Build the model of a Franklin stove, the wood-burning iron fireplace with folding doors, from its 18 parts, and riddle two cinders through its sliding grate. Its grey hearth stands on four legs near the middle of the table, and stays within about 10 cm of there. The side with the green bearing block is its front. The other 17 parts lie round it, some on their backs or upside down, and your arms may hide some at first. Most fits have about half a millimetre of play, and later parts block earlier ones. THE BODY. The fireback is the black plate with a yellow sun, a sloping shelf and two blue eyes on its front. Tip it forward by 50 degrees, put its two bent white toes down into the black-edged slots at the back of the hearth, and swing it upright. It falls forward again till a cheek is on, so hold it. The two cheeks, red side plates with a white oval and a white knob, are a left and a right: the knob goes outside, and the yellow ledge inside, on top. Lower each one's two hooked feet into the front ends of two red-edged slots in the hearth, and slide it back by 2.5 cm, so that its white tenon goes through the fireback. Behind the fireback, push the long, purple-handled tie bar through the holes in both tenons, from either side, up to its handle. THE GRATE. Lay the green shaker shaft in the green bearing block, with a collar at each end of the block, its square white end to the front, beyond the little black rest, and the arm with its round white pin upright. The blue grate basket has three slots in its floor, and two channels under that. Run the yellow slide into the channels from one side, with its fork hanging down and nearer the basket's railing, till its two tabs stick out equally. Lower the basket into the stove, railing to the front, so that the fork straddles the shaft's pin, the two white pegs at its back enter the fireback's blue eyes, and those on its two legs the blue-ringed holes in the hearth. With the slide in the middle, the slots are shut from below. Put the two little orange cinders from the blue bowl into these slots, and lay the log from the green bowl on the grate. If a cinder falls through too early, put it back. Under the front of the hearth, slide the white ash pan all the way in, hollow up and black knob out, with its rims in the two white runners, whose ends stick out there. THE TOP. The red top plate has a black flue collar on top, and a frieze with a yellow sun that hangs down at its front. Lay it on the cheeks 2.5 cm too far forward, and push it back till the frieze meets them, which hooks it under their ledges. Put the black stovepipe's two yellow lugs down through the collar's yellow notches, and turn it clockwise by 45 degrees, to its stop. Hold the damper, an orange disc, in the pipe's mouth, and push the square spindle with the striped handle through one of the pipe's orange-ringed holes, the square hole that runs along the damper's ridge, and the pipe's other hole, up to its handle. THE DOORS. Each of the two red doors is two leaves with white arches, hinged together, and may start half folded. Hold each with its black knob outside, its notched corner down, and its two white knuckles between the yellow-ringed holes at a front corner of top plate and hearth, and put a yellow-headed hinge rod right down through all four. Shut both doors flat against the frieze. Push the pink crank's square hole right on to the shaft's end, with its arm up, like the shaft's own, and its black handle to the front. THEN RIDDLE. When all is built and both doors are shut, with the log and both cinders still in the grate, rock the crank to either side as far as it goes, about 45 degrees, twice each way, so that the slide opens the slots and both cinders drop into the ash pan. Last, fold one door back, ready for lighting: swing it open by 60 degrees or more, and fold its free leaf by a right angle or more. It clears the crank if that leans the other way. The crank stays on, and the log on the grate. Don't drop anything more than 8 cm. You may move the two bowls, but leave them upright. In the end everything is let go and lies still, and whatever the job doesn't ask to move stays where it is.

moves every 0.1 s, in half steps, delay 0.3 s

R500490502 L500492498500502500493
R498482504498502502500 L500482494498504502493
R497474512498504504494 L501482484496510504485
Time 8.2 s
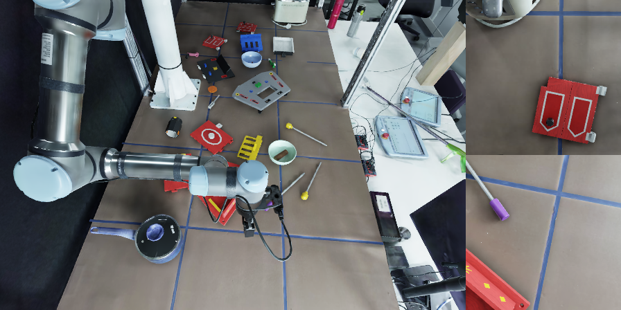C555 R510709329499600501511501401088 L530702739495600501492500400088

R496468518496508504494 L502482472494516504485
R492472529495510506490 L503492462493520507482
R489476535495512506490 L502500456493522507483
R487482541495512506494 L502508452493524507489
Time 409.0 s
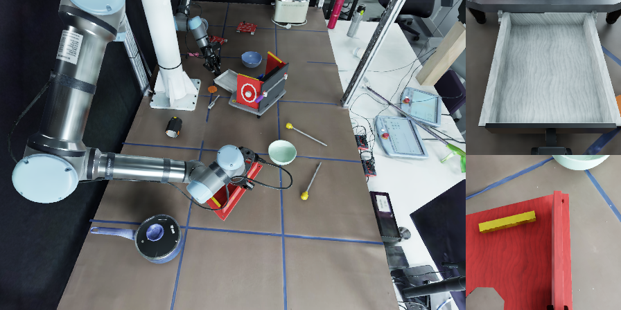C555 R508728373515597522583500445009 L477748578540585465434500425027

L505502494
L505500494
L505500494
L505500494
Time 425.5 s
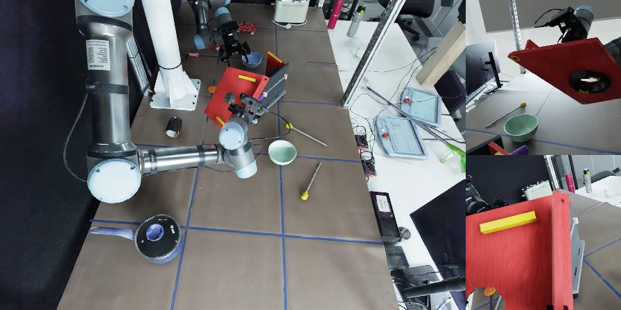C555 R514684442521545587588531463009 L507683509527531409404512476088

R504474544517498493491 L493462468482522481500
R504474544519500492491 L493462468482524481500
R504474544519502490491 L493462468482526479500
R504472544519504490491 L493462466482528479500
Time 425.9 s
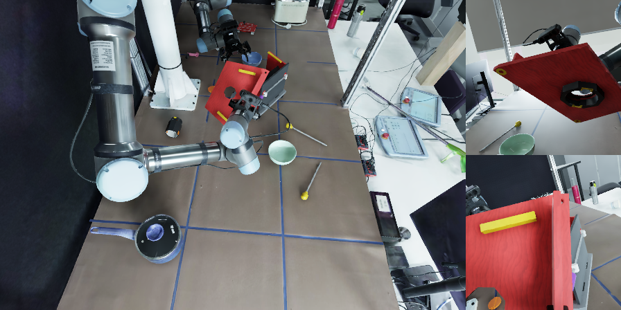C555 R515681447521538590589531466009 L506678505522522405403518482088

R504472544519506488491 L491464467482530479500
R504470544519506488491 L491464467480532480500
R504468546519508488491 L491466465480534480500
R504468544519510488491 L491466465480536480500
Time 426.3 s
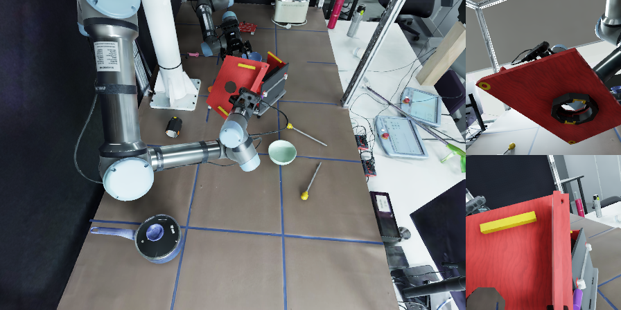C555 R515678452523530593590530468009 L505674501513513402404525491088

R505472538517510489491 L491472469482532481500
R505476532515510491491 L494478472485528483500
R504480526513508493491 L494482478487522487500
R502482522511506493491 L494486480489518489500
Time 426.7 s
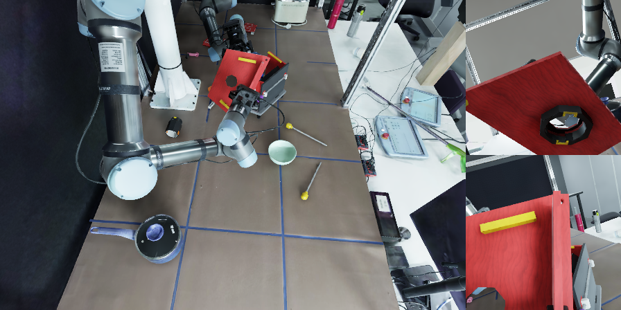C555 R516674457527522594590529467009 L505670497500505400406533502088

R502484520510506495491 L495488484491514491500
R501486516510506495491 L495492486491512493500
R501488516510504495491 L495494490494510495500
R501488514508504497491 L497496492494508495500
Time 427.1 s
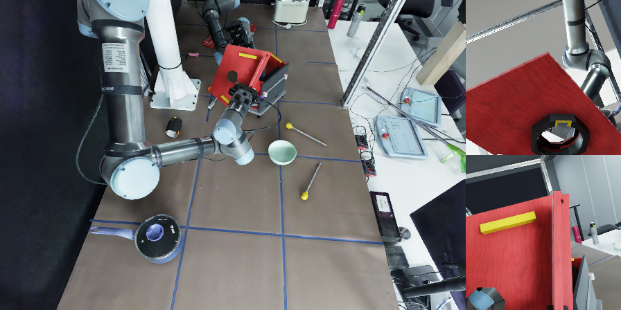C555 R517672460531516594590528466009 L504667494491500400408539509088

R501488512508504497491 L498498494496506496500
R501490512508504497491 L498498494496506496500
R501490510508504497491 L498498494496504496500
R501490510506502498491 L498498494496504498500
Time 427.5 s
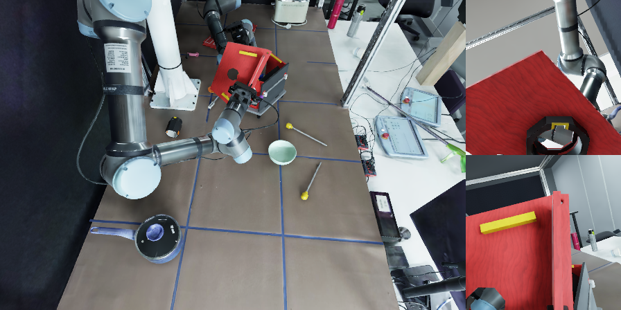C555 R517671462533512594589527465009 L504666492486497401410542512088

R501492508506502498491 L498498496
R501492508 L498498496498504498500
R501492508 L498498496
R501492508504502500491
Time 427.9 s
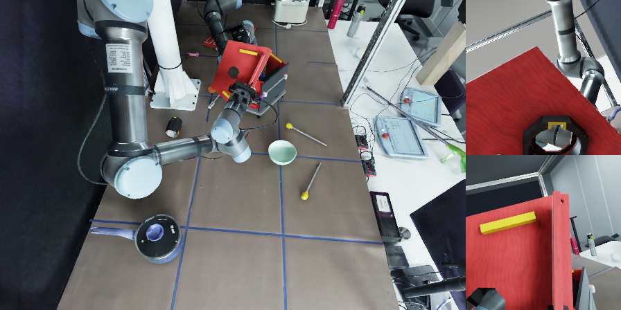C555 R517670463535509593589528464009 L504666492484496401411543513088

R499492508506502500491
R499492508506502500491
R499492508506502500491
R501492508506502500491
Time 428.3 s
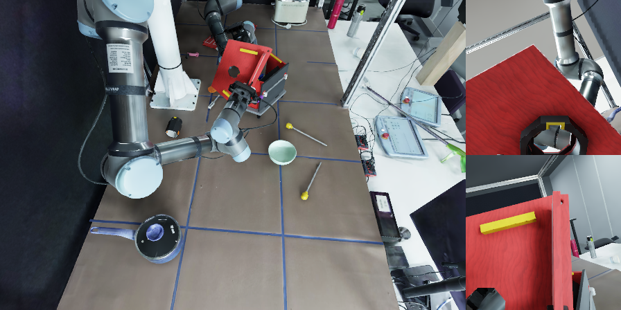C555 R518669464536508593589528464009 L503666491482495402411544514088

R501490508506500500491
R501490508
R501492508
R500496506
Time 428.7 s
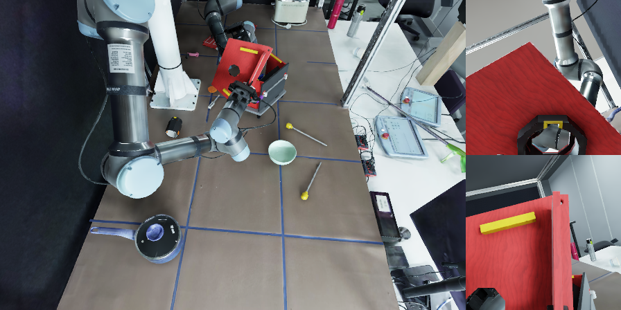C555 R518669464537506593589528463009 L503666491482495402411544514088

hold
hold
hold
hold
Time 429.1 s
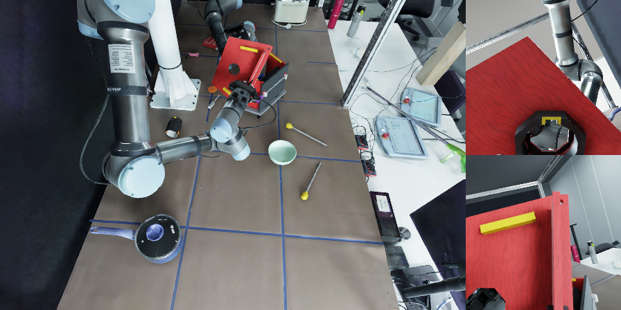C555 R518668465537504593589529464009 L503666491482495402411544514088

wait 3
L498502494
L497502484496500500500
L494502478
L494500470
L491498469494502499500
L492498471
L492498473
L494498474
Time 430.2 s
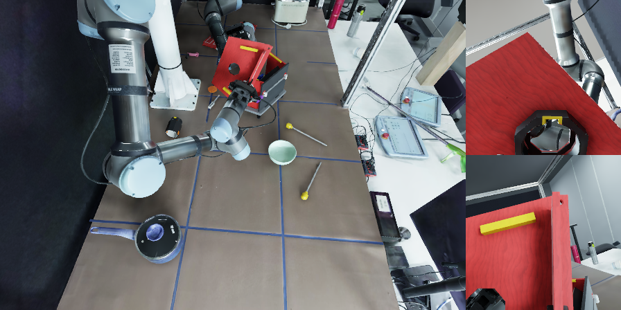C555 R518668466536504593589529464009 L503666490482494402411544513088

L494498478
L494498480
L494498480
L495498482
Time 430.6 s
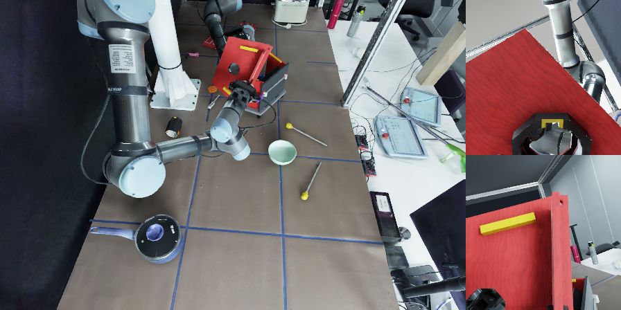C555 R518668465536504593589529464009 L503666486482493402411545513088

L495496482
L495496484
L495496486
L495498486
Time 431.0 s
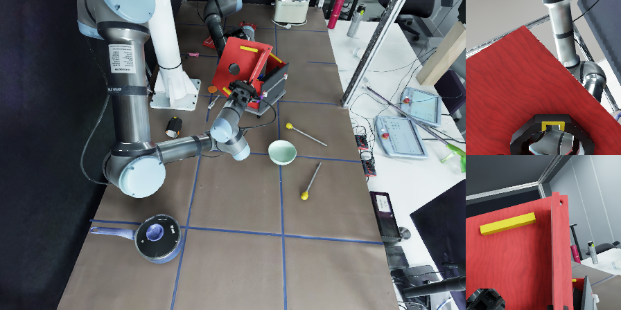C555 R518668465536504593589529464009 L502666484482492402412545513088

L495498486
L497498486
L497498486
L497498488
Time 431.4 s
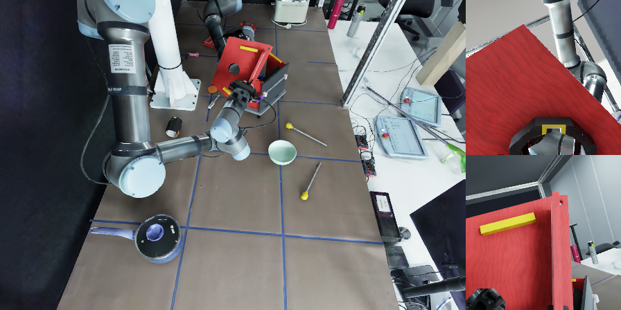C555 R518668465536504593589529464009 L502666483482492402412545513088

L497498488
L495498490
L495498490
L495498488
